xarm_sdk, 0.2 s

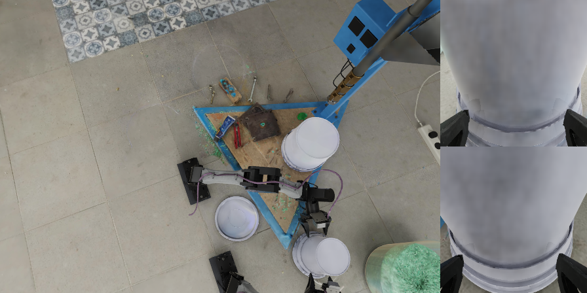R 354 -351 56, 42 73 -54, 86 -51 -4, 73. L 422 -185 45, -21 -95 -22, -98 21 2, 74. Camera 42 10 1262, 10 26 -96, 94 -35 0
right.set_servo_cartesian([353.5, -351.3, 56.5, -176.2, -57.3, 55.8])
right.set_gripper_position(695)
left.set_servo_cartesian([422.4, -185.0, 45.0, 175.8, -77.5, -98.0])
left.set_gripper_position(698)

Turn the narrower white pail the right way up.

right.set_servo_cartesian([353.4, -343.2, 63.7, -174.2, -59.0, 54.3])
right.set_gripper_position(682)
left.set_servo_cartesian([411.4, -193.2, 51.6, 177.1, -78.2, -101.3])
left.set_gripper_position(682)
